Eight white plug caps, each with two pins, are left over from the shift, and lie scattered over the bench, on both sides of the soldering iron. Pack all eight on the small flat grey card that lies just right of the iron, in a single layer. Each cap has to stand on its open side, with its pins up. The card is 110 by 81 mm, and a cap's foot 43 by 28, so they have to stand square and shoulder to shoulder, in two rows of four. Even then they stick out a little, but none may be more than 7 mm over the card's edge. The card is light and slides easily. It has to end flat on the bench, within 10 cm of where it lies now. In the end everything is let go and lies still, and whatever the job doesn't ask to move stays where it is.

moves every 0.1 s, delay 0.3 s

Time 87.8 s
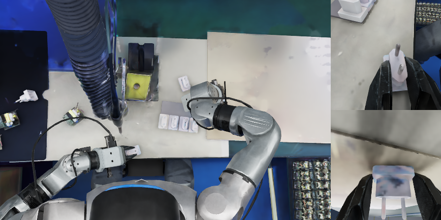C583 R560713281548587513474500597044e561645255 L496711244584552516520499402013e427666204

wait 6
R500500500500500500515 L500500500499500500521
R500500500500500500515 L500500500499500500521
R500500500500500500509 L500500500500500500512
hold
hold
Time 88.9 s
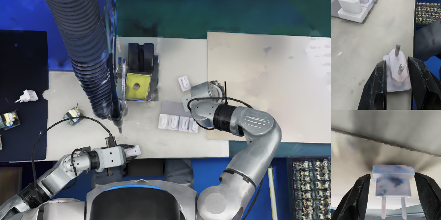C583 R560713281548587513474500597053e561645255 L496711244584552516520499402026e427666204

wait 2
R497493500499497501500 L493489498
R495485499499493503500 L485479496
R493484501498486506500 L481476500500499501500
R492485504498481508500 L482479506500498501500
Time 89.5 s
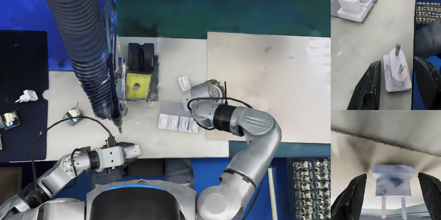C583 R560712281548587513474500597059e562645254 L496711244584552516519499402033e426665204

R491490505497480509500 L476485513500496503500
R491491506497481508500 L469488517499496504500
R492492506498484507500 L469490519500496504500
R494492506498484507500 L467493521500496505500
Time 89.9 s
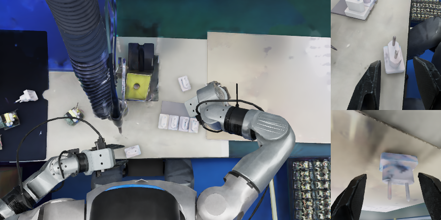C583 R560708280541590515461502592059e566639252 L489705243582555515520498402033e422656204

R495492505497484507500 L465494522500495505500
R495493506497485506500 L465495522500495505500
R496492507497485505500 L464495523500495505500
R497492506497484506500 L462495524500496506500
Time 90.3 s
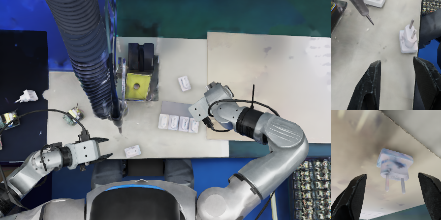C583 R560706280530594518444502583059e570635249 L478703248578561517524498403033e419648206

R498492506498485505500 L465496522500496506500
R498493506497485505500 L464496523499495506500
R497492506496484505500 L462495525500495506500
R499492506496487504500 L465495523500495505500e500501504
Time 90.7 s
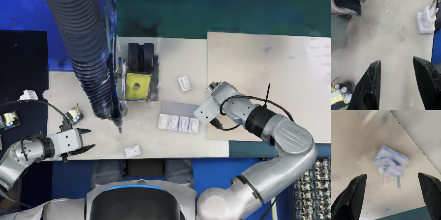C583 R560705281520597517430502571059e572631246 L466702254573566519527498404033e418643208

R499492506496486504500 L464495522500495506500
R499493506495484504500 L462494524500495507500
R499493506496486504500 L466495521500496506500
R499493505495486504500 L464495521499495506500
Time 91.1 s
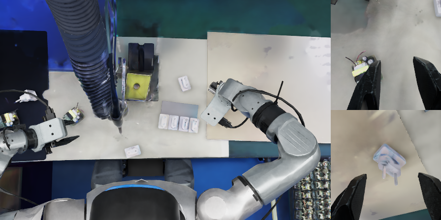C583 R560703282512598514418502558059e572629246 L455702260568570520531497405033e418643210

R499493505495484504500 L461496520498495506500
R499493506496487503500 L467496517499495506500
R500493505495486502500 L466498516498495506500
R500493505494484502500 L462496518498495507500
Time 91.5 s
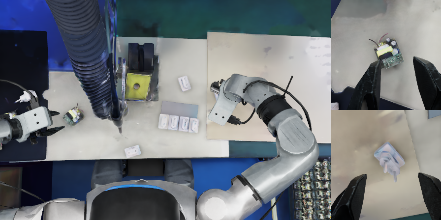C583 R560702282506600508409502542059e571629248 L445700267564574521534498406033e418644213

R500493506496488502500e492505509 L468495517500495505500
R502493505495488501500 L469498511498495505500
R499492506495487502500 L470496513499496505500
R500493505496488501500 L472494515500496505500
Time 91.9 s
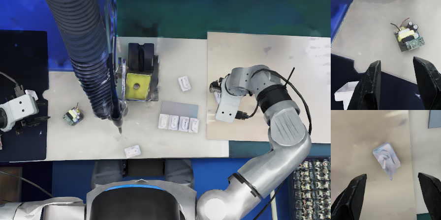C583 R560701283502600500403502524059e567630251 L435700272559578521536498407033e419647217

R503492505497489500500 L474496510499496505500
R501493506497489500500 L477496508499496505500
R501493506497490500500 L479495510500496504500
R502493506498492500500 L481495509500496504500
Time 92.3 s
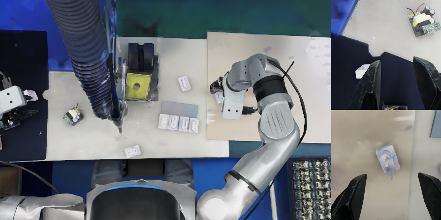C583 R560701283501600493400501509059e563632255 L427700276555581520539497408033e420650222

R503494505499496499500 L486495506501497502500
R502495505499495499500 L487495504501497502500
R502495505498494499500 L488494506501497502500
R502494505498492498500 L487493508501497502500
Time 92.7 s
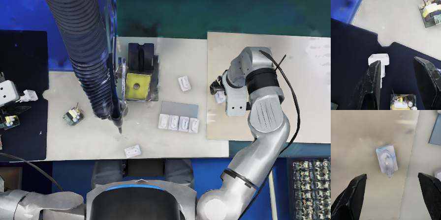C583 R560700284501599488400500496059e559632258 L423700278551584520540497409033e421651227

R505494505498492498500 L487494507501497502500
R504494504498493498500 L487495506501497502500e502493511
R504495505500495498500 L490495504501497502500e500493507
R504495506502498498500 L493494503502497501500
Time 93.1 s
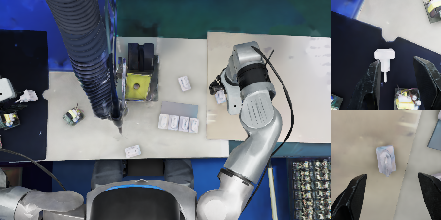C583 R559700284501599483401499488059e555632260 L420700280550584520541497409033e422651229

R502495507 L494494503502497500500
R502495506 L495493504502497500500
R502495506 L494493504502497500500
R501496505 L495493504503498500500
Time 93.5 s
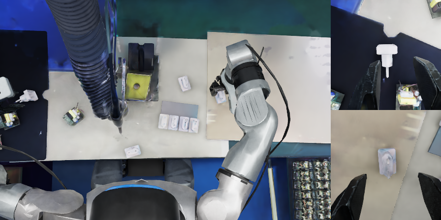C583 R560700284503598481402499482059e554632261 L419701280548586518541496409033e422650231

R501498503 L496494504502498500500
R501499502 L498496503
L499497502
hold
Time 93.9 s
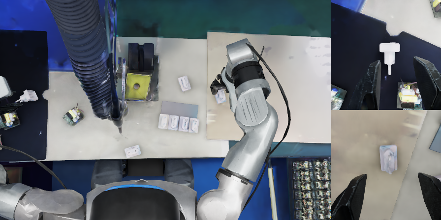C583 R560699285504598482402501482059e553632261 L417700280548586520543497410033e422650232

hold
hold
R500509498500500500474 L503508503500500500511
R500516496500501500474 L505514505501500500511
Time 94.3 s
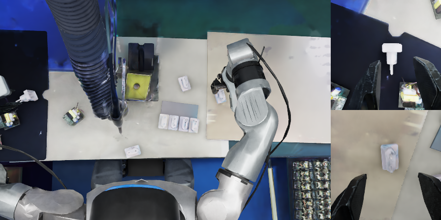C583 R560699285504598483402501482059e553632261 L417699281548585521543498410033e422650232

R499520495499501501486 L505518504500500501506
R498517496 L504516502
R499514497 L504514502
R501512496 L504511502
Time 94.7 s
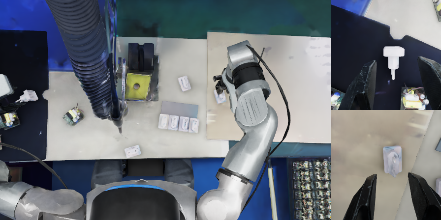C583 R561702284505598483402502483034e554633261 L418701282549585522544498410043e423651233

R500511496500501500500 L503510502
R499510497 L503510501
R498510497 L503510501
R500510496 L503510500
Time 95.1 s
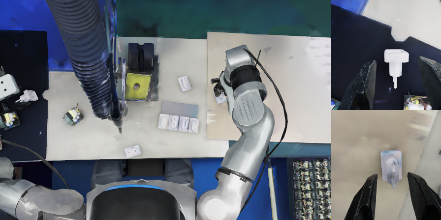C583 R561706284505598483402502483033e554636261 L420705283548585522544498410043e424653235

R499508497 L502507500
R498505497 L501505499
R498503498 L501503500
R498502497 L502503499
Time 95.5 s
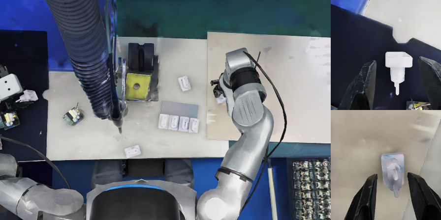C583 R561709283504599484401502483033e554638260 L421708284548585522544498410043e425654236

R499502497 L502503499
R498502496 L502503499
R499502497 L500503498
R498501498
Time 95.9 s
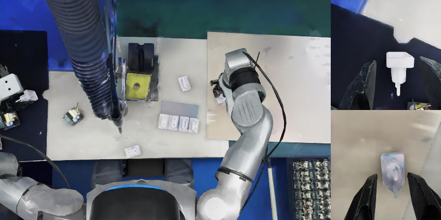C583 R561709284504599484401502483033e554638260 L421708284548585522544499410043e426655236

hold
hold
hold
R500500500500501500466 L499500500500500500460
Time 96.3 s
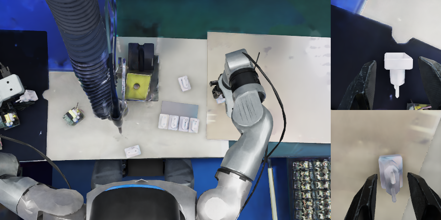C583 R561709283504599483401501483033e554639260 L421709284548585521543498410043e426655236

R500500500500501500466 L500500500500500500460
R500500500500501500481 L500500500500500500471
R500500500500500500488 L501500500500500500474
R500500500500500500488 L499500500500499500474
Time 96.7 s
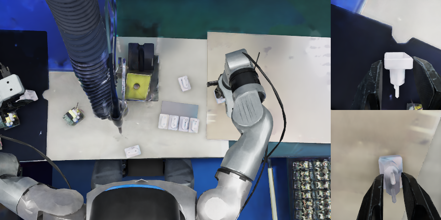C583 R561709283504598483401501484015e554639260 L421709284548585521544498410028e426655236

R500501500500500500488 L499500500500500500474
R500494500 L499493500
R499486500500501500490 L500486499499501502490
R495485499500502500490 L504486498499503503490
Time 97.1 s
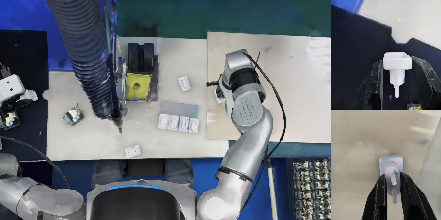C583 R561709283503598483401501484013e554638260 L421709284548585521543498410027e425655236

R492488500500503501490 L507488498500503502490
R478490497500506501490 L510492492499505504490
R467488496500508501490 L512493486498507507490
R464489495500508503490 L512494488499507507490
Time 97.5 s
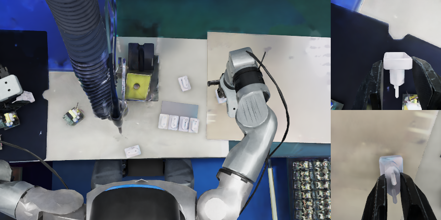C583 R561706282504598483401502486013e555636260 L420706282545587518542498409027e423652232

R461491493499508503490 L515495488499508507490
R459492494500509502490 L515496485498508509490
R458492493500509503490 L513496484498508509490
R458492493500509503490 L514498484498509510490
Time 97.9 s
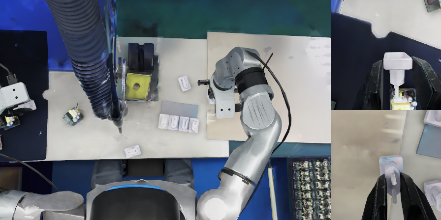C583 R552703281504598482400503495013e557635259 L423704276538592512535498406027e420647226

R457493493500510502490 L514499483498510511490
R461493494500509502490 L511500485499509510490
R460494493500509502490 L511501483499510512490
R458495493500509502490 L511501481499511515490
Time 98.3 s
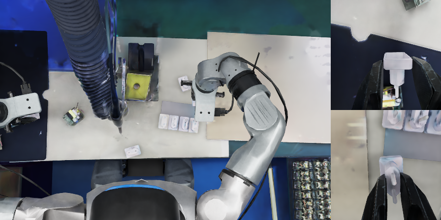C583 R540701278501598482400503506013e557633259 L427704270528596505525498403027e418640222

R469496495500506501490 L508500487499509511490
R475497496500505501490 L507502488499509511490
R475498497501505502490 L506502487500510514490
R478499497501504502490 L508502484500514518490
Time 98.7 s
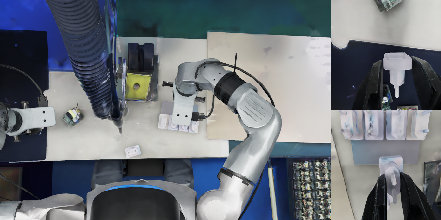C583 R527700276500598482401502515013e555632260 L431704263514599500514498401027e418633220

R486499500501503502490 L506502485502514519490
R491498501 L503501493502509513490
R492500500 L502501494502509513490
R492503500 L502502494503510513490
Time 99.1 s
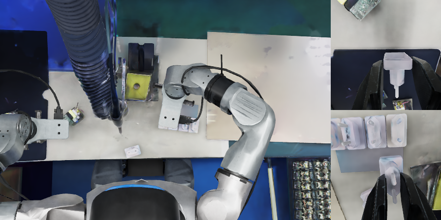C583 R522701275499598482402503521013e552633261 L434705257498600498501498400027e418633220

R493503500 L502501495503509511490
R495504501 L500501498503507510490
R496505501 L501501499503506509490
R496507500 L502502499503507509490
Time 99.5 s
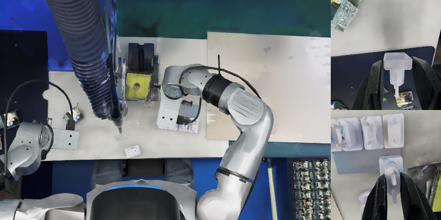C583 R521702274499598482402503522013e552633262 L436706254483598500489498401027e418638221

R496504500 L500501499502506507490
R496504500 L500503500502506507490
R495505500 L500505500503507508490
R495504500 L502504502503505506490
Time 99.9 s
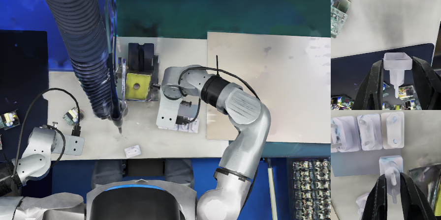C583 R521705275499598483402503522013e551635262 L436707252473596503482498402027e418642222

R496501500 L500501501502503503490
R496499500 L500500502
R496499499
R496499499 L503500500
